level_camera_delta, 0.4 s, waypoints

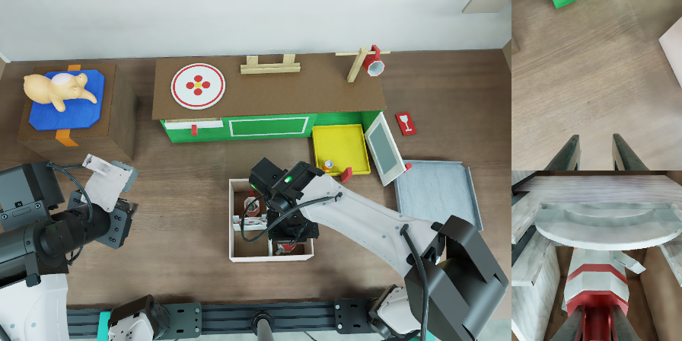R 78 711 100, 1 97 -24, 100 0 3, 13. L -238 561 138, 18 87 46, 93 0 -37, 19. Camera 791, 0 94 35, 100 0 0

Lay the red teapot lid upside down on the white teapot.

R500453500508499508495 L540506498518524490506
